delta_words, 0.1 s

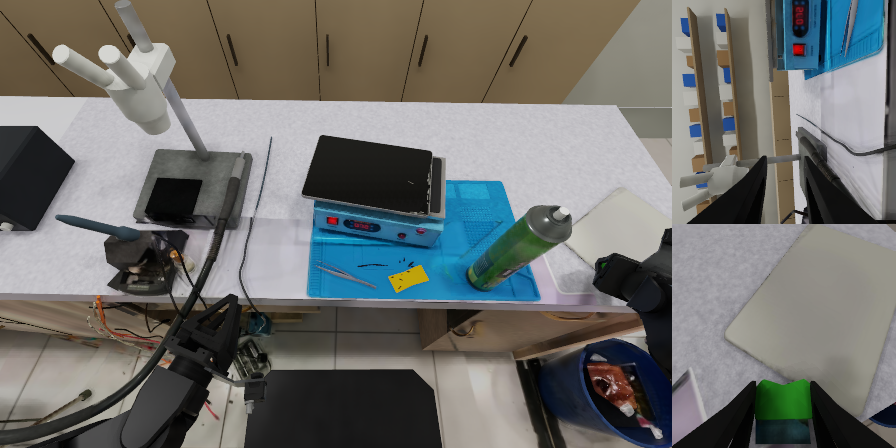R 529 532 214, 33 69 64, 90 -1 -45, 41. L -158 459 122, 34 17 93, -6 98 -16, 29. Base. Camera 587, 0 86 50, 100 0 0

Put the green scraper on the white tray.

R right 43 up 2 away 26 ccw 1 close 6 L tipaway 0 open 1
